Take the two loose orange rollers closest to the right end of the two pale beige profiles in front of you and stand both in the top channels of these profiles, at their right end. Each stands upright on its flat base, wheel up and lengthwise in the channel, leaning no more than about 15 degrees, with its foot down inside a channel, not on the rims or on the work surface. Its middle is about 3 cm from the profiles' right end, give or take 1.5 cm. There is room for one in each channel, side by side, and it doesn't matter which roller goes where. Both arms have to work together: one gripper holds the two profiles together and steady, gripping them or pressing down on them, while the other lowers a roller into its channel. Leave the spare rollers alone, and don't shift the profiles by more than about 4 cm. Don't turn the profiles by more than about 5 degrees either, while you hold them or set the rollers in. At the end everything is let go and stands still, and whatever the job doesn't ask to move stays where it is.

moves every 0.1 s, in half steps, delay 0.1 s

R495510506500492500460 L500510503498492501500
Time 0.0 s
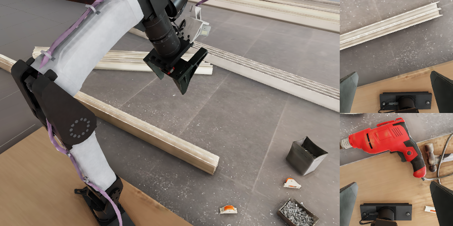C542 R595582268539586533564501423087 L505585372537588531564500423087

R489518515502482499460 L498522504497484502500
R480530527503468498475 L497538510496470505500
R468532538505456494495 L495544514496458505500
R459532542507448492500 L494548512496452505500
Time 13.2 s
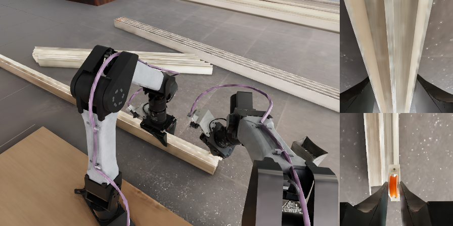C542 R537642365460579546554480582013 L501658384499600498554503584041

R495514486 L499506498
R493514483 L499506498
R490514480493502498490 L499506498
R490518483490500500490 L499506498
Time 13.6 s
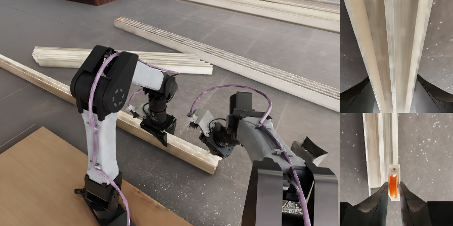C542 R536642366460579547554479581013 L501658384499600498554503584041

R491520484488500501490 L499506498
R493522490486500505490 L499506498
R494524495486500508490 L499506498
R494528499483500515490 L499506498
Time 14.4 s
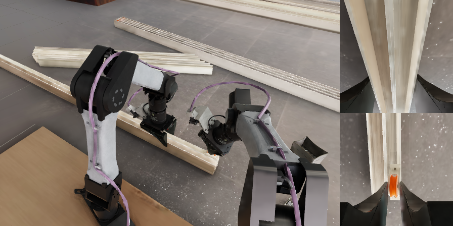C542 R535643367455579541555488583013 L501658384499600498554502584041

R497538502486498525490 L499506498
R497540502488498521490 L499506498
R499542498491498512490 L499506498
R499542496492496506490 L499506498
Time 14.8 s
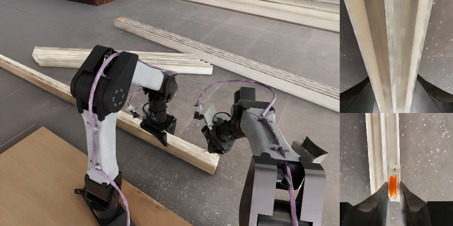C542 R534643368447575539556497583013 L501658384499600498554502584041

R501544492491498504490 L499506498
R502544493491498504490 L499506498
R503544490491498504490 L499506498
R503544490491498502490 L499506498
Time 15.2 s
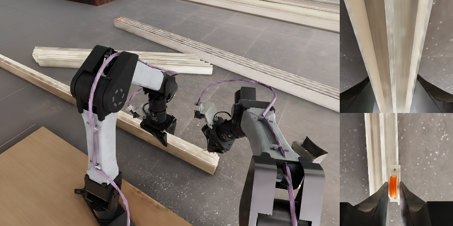C542 R534643369446574539556498583013 L501658384499600498554502584041

R505544489491498502490 L499506498
R505544489491498502490 L499506498
R506534491493498500490 L499506498
R504524492494498502490 L499506498
R502514493496500501490 L499506498
R502504496497500500490 L499506498
R502498496500500497490 L499506498
R500492497502500493490 L499506498
R501492494505500484490 L499506498
R500494493508500474490 L499506498
R499492488509500471490 L499506498
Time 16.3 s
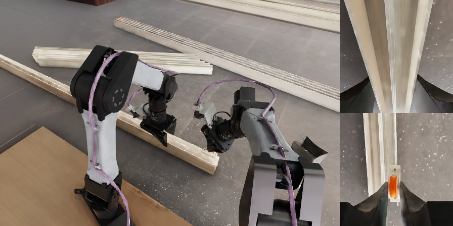C542 R534642369447575540556495583013 L501658384499600498554502584041

R502492486507500470490 L499506498
R507496485507502475490 L499506498
R509500486503502480490 L499506498
R511506485501500487490 L499506498
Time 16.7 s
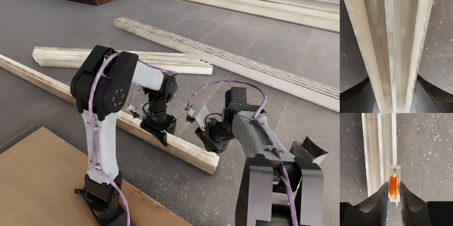C542 R532642369456578544555484582013 L501658384499600498554502584041

R509510486500500490490 L499506498
R509510486498500491490 L499506498
R509516486497500492490 L499506498
R509522486497500492490 L499506498
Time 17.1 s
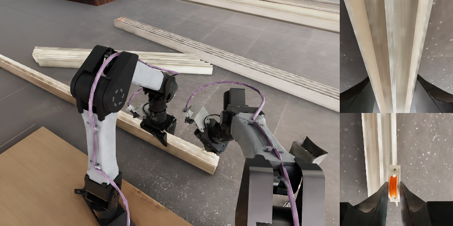C542 R532642369457578546555482582013 L501658384499600498554502584041

R509520486497500492490 L499506498
R509520486494500492490 L499506498
R511520487494500492490 L499506498
R511520487494500492490 L499506498
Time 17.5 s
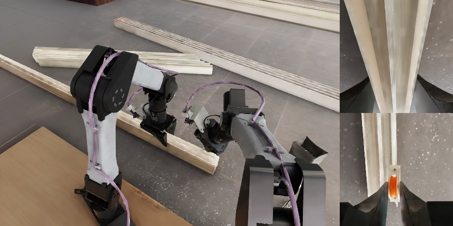C542 R532642369457578547554481582013 L501658384499600498554502584041

R511520487494500492490 L499506498
R511520487494500492490 L499506498
R511520487494500492490 L499506498
R511520487494500492490 L499506498
R507518485494500492490 L499506498
R501518484494500492490 L499506498
R498516484494500492490 L499506498
R496516481494500495490 L499506498
R493514480494500495490 L499506498
R489514478495500496490 L499506498
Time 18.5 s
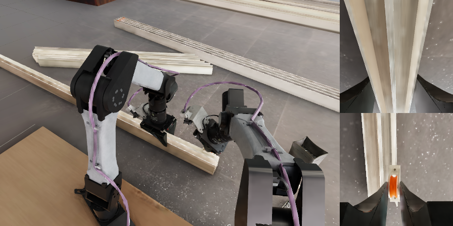C542 R532642369459578547554480582013 L501658384499600498554502584041

R490516480492500499490 L499506498
R493520480488500501490 L499506498
R499522481485502503490 L499506498
R502524486485500506490 L499506498
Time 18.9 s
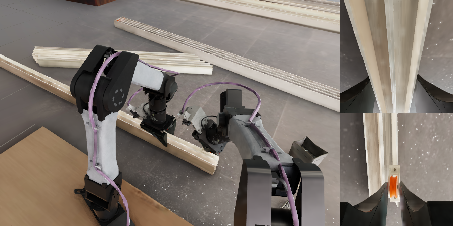C542 R531642369460579547554479582013 L501658384499600498554502584041

R508526491484500512490 L499506498
R511530492481500519490 L499506498
R510532490484498519490 L499506498
R513534491485500521490 L499506498
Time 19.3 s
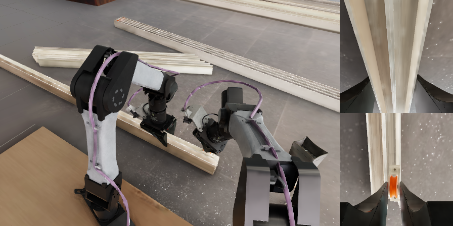C542 R531643369456579543554486583013 L501658384499600498554502584041

R517538490484500522490 L499506498
R517538490483500517490 L499506498
R517540490485500513490 L499506498
R517542490485500511490 L499506498
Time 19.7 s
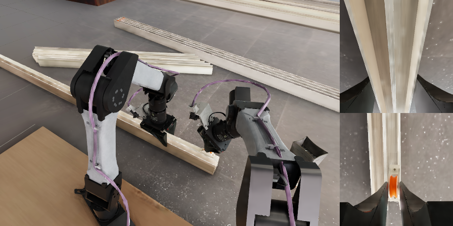C542 R532643369447575539555495583013 L501658384499600498554502584041

R516542488489500508490 L499506498
R516544488489500505490 L499506498
R518544487490500503490 L499506498
R518544487490500500490 L499506498
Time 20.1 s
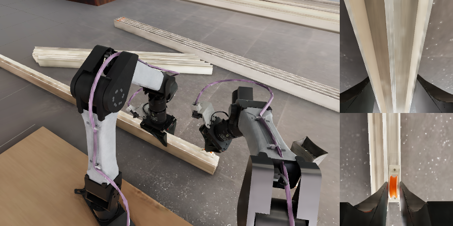C542 R532643369444574538555498584013 L501658384499600498554502584041

R516544488490500500490 L499506498
R515544487489500498490 L499506498
R516544488489500498490 L499506498
R516544488489500498490 L499506498
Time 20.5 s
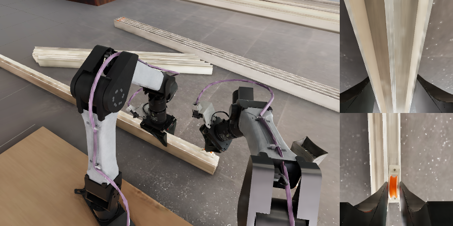C542 R532643369444573538555499584013 L501658384499600498554502584041

R516544488492500499490 L499506498
R515544487492500499490 L499506498
R517544485490500497490 L499506498
R513534488492500499490 L499506498
R510524490494500499490 L499506498
R507514492 L499506498
R504504495497500500490 L499506498
R502498496499500496490 L499506498
R505492496502500493490 L499506498
R510492493507502482490 L499506498
R511492492510502473490 L499506498
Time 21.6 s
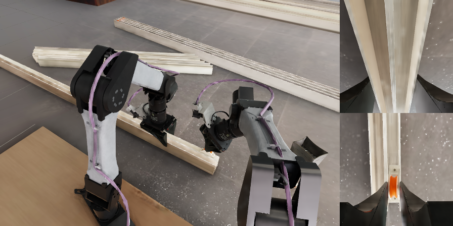C542 R532643369444573538555498584013 L501658384499600498554502584041

R512492489511502467490 L499506498
R516492488510504466490 L499506498
R519494489506504471490 L499506498
R521498487502504476490 L499506498
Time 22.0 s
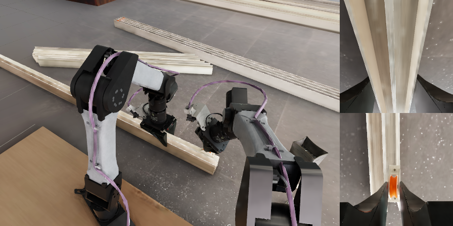C542 R531642369452577543554487583013 L501658384499600498554502584041

R522504489501504482490 L499506498
R523510488501504487490 L499506498
R523510488499502488490 L499506498
R523516488497502490490 L499506498
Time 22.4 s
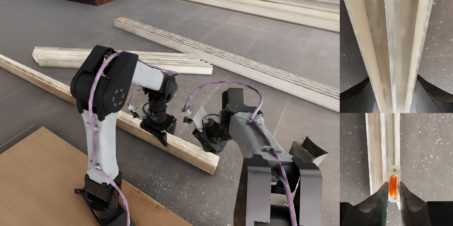C542 R531642369456578545554483582013 L501658384499600498554502584041

R522522489497502490490 L499506498
R522522489497502490490 L499506498
R522522489497504490490 L499506498
R523522488497504490490 L499506498
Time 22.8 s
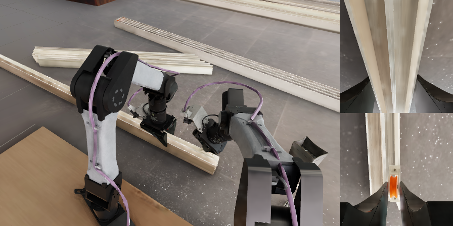C542 R531642369456577545554482582013 L501658384499600498554502584041

R523522488495504489490 L499506498
R523520488495504489490 L499506498
R523520488495504489490 L499506498
R523520488495504489490 L499506498
R523520488495504489490 L499506498
R523520488495502489490 L499506498
R519520489495504489490 L499506498
R513518488495504489490 L499506498
R511518487495504489490 L499506498
R507516485495502489490 L499506498
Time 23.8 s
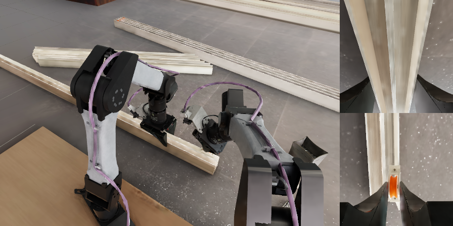C542 R531642369456577546554481582013 L501658384499600498554502584041

R504516485494502492490 L499506498
R499514486494502492490 L499506498
R495514484494502495490 L499506498
R491514484494502495490 L499506498
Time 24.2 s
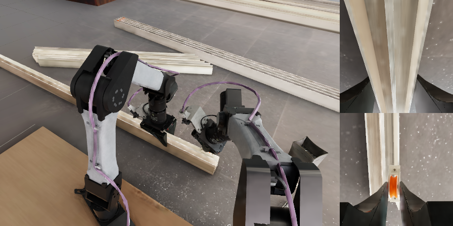C542 R530642369458578546554480582013 L501658384499600498554502584041

R494516485492502499490 L499506498
R498520484490502500490 L499506498
R504524485488502504490 L499506498
R507526485485502506490 L499506498
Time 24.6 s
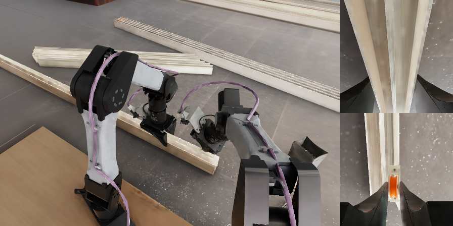C542 R530642369460579546554479582013 L501658384499600498554502584041

R512528486482500513490 L499506498
R515532489481500519490 L499506498
R515532489484500519490 L499506498
R516536488484500519490 L499506498
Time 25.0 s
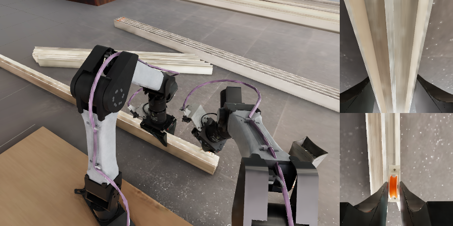C542 R530642369455578543554486583013 L501658384499600498554502584041

R519538486483500517490 L499506498
R522540486485500516490 L499506498
R522542486485500513490 L499506498
R522542486484500512490 L499506498
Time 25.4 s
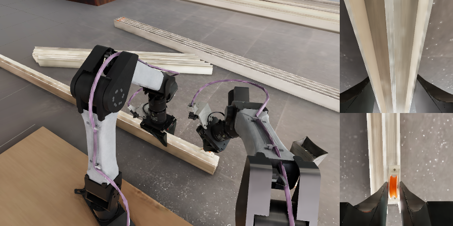C542 R531643370447574540555494583013 L501658384499600498554502584041

R521542485485500506490 L499506498
R522542486488500504490 L499506498
R521544485490500500490 L499506498
R521544485489502498490 L499506498
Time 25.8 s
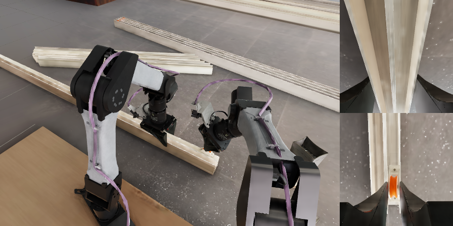C542 R531643370444573538555498584013 L501658384499600498554502584041

R521544485489502498490 L499506498
R521544485489502498490 L499506498
R521544485489502498490 L499506498
R521544485489502498490 L499506498
R517538485490502493490 L499506498
R511530487490502490490 L499506498
R507524490492502486490 L499506498
R506516491493504483490 L499506498
R504510492493504480490 L499506498
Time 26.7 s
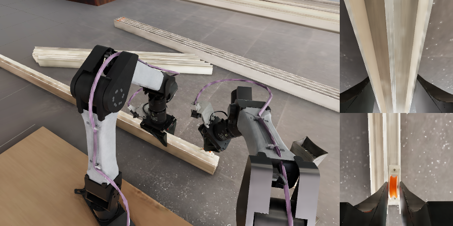C542 R531643370444574538554498584013 L501658384499600498554502584041

R501504492493504480490 L499506498
R505506489495504484490 L499506498
R508506487496502488490 L499506498
R511508482494502492490 L499506498
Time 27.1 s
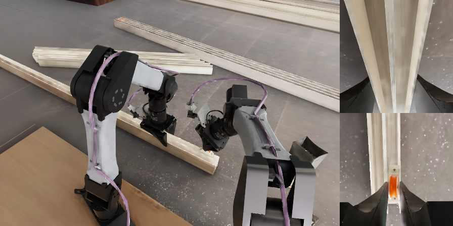C542 R531643370449577538555495583013 L501658384499600498554502584041

R512508479494502492490 L499506498
R513508478495502494490 L499506498
R514508475494502492490 L499506498
R515508474492502493490 L499506498
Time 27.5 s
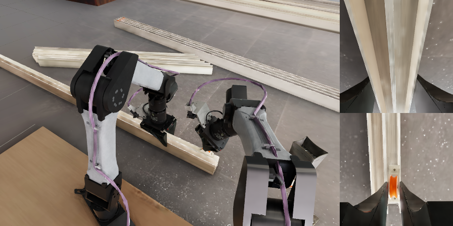C542 R530643370449577539555494583013 L501658384499600498554502584041

R517506473492502493490 L499506498
R517504475495502494490 L499506498
R505488484 L499506498
R501480484 L499506498
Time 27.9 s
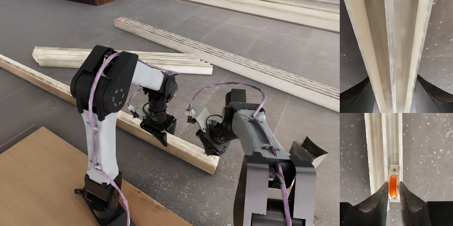C542 R533646368454580537555493583013 L501658384499600498554502584041

R499476486 L499506498
R502480486498500504490 L499506498
R502482486 L499506498
R501484492499500506490 L499506498
R500486493498500507490 L499506498
R500486493498500507490 L499506498
R500486493498500507490 L499506498
R500484493499500506490 L499506498
R500486493498500507490 L499506498
R498486494499500506490 L499506498
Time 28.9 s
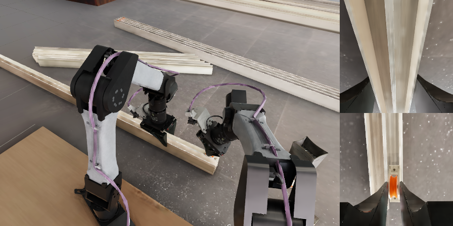C542 R533647368454581537555494583013 L501658384499600498554502584041

R495486496 L499506498
R492486499 L499506498
R492486499 L499506498
R492486499 L499506498
R494492499499498508490 L499506498
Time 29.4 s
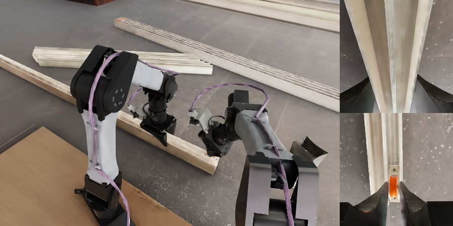C542 R534647367453581537556495583013 L501658384499600498554502584041

R496498501498498514490 L499506498
R495508504497498517490 L499506498
R495522506496498518490 L499506498
R492524506496498515490 L499506498
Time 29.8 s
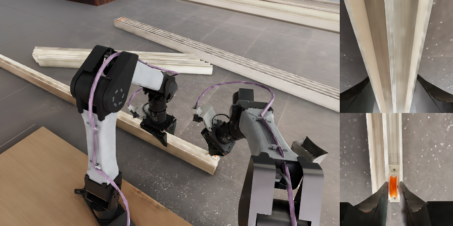C542 R535645366449578536556498583013 L501658384499600498554502584041

R492528506497498512490 L499506498
R492526506497496510490 L499506498
R492526506498496507490 L499506498
R494524505 L499506498
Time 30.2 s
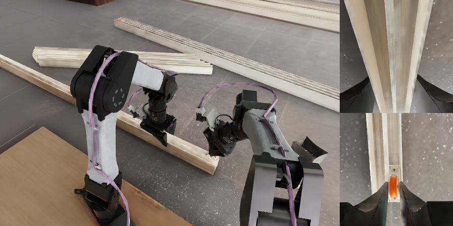C542 R535646367445576535556503583013 L501658384499600498554502584041

R494522505 L499506498
R494520505 L499506498
R494520505 L499506498
R495518504 L499506498
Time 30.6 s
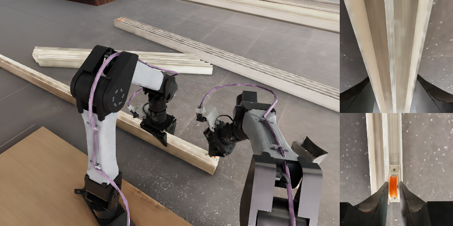C542 R535647367444575534556504583013 L501658384499600498554502584041

R497512502 L499506498
R497510502 L499506498
R498510501 L499506498
R497510500 L499506498
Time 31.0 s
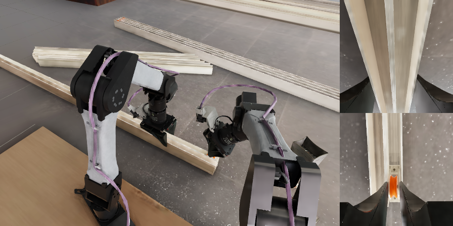C542 R535647367443575534555504583013 L501658384499600497554502584041

R499510498 L499506498
R499510498 L499506498
R499510498497500500514 L499506498
R500510497497500500509 L499506498
R500510497498500497507 L499506498
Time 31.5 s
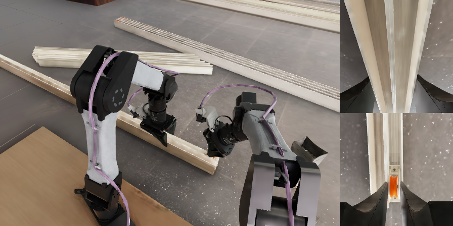C542 R534647367442574534555505583018 L501658384499600497554502584041

R507510500 L499506498
R506510498 L499506498
R506510498 L499506498
R507488500 L499506498
R509466498498504494500 L499506498
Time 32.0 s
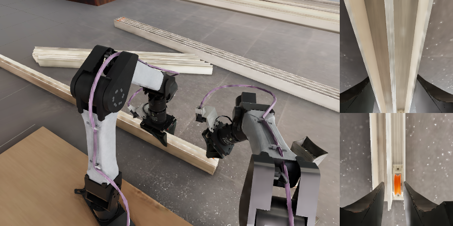C542 R534647367441574533555506584022 L501658384499600497554502584041

R537456493501516494500 L499506498
R568448492507530492500 L499506498
R567448493508530491500 L499506498
R590450484507538492500 L499506498
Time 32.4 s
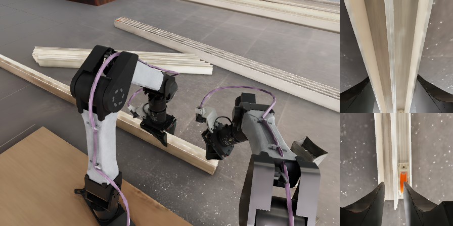C542 R534648365442575532558510581021 L501658384499600497554502584041

R604446483510544490500 L499506498
R588432488513538491500 L499506498
R596422492516540488500 L499506498
R603422489516544488500 L499506498
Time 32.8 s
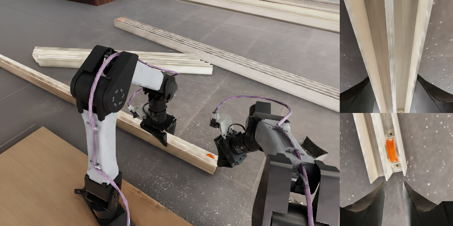C542 R545651360448576539570512570021 L501658384499600498554502584041

R586428489513538491500 L499506498
R593432484512540489500 L499506498
R597432483513544488500 L499506498
R584432486512538489500 L499506498
